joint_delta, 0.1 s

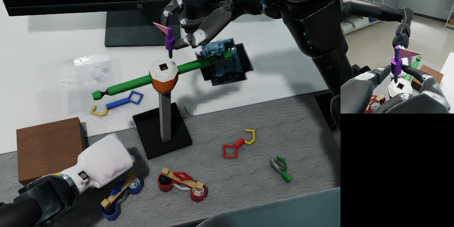R joints -81 -28 28 38 30 20 62, 491 1 397, -59 75 -30, 78 62 2, 14, tips 3 91 172, 5 131 183, -7 91 119, -27 92 121, -46 95 119. L joints -60 60 -75 -21 43 1 -7, 407 128 109, 24 -11 -97, 31 -93 18, 0, tips 14 113 161, 16 140 167, 22 103 108, 41 105 108, 58 110 104. Camera 107 80 868, 47 -10 -88, -20 -98 0

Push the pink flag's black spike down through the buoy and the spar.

R499511530511540488477490t500500500i500500500 Lt500500500i500500500
